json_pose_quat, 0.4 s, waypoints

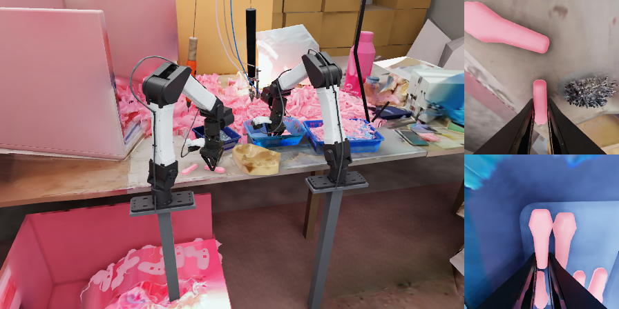R 335 -169 20, 0 14 -99, 100 0 0, 18. L 177 113 19, 0 0 -100, 86 -50 0, 22. Camera -950 274 727, 85 -18 -50, -20 -98 0
{"right": {"position": [0.335, -0.169, 0.020], "rotation": [0.050, -0.707, -0.704, -0.049], "gripper": 0.018}, "left": {"position": [0.177, 0.113, 0.019], "rotation": [0.002, -0.867, -0.498, -0.001], "gripper": 0.022}}

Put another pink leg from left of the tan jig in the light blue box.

{"right": {"position": [0.333, -0.170, 0.020], "rotation": [0.051, -0.707, -0.704, -0.046], "gripper": 0.031}, "left": {"rotation": [0.001, -0.867, -0.498, -0.001], "gripper": 0.037}}
